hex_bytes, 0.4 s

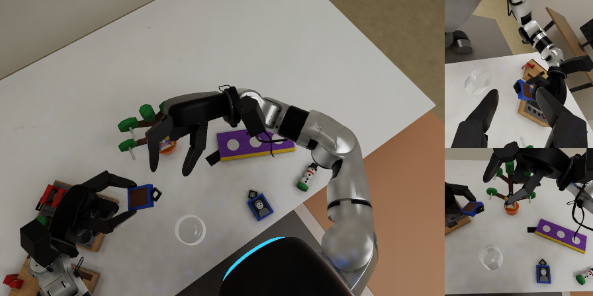R -99 525 141, -36 52 -78, -81 -59 -1, 54, tips -4 66 147, -1 135 144, -47 55 75. L -184 596 98, 99 8 10, -10 -1 100, 43, tips 13 76 135, 14 136 133, 55 59 66. Camera 765, -1 95 32, 100 1 0

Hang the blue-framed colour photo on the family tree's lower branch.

8108059057F782B8135CA8008008008008008008008008006AE7B39F09D52FF87CA4E800800800800800800800800800
